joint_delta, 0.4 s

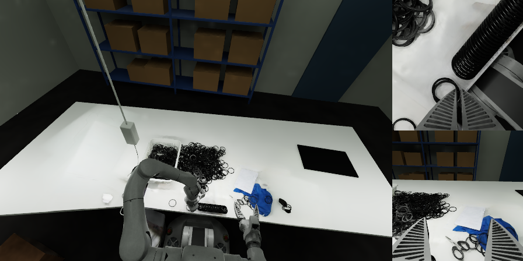R joints -143 4 8 -165 4 -24 6, 355 -262 228, 93 -1 -37, -1 -100 1, 119. L joints -32 21 133 -107 -135 41 32, 356 66 23, -1 0 -100, -76 -65 1, 5. Camera -51 35 1280, 68 5 -73, 10 -99 3

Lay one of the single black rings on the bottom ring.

L504499501504506495502495
